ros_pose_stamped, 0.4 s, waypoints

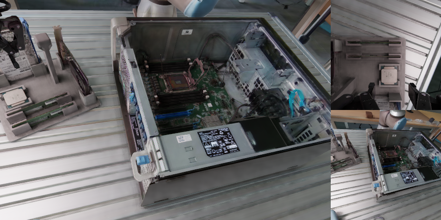R 341 -442 126, 0 0 -100, 35 -94 0, 57. Camera 737 -264 497, -52 30 -80, 27 95 18
pose: {position: {x: 0.3405, y: -0.4423, z: 0.1265}, orientation: {x: 0.984, y: 0.180, z: 0.002, w: 0.001}}
gripper: {position: 0.0566}

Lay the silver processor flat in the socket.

pose: {position: {x: 0.3317, y: -0.4453, z: 0.0238}, orientation: {x: 0.984, y: 0.179, z: 0.003, w: 0.000}}
gripper: {position: 0.0560}
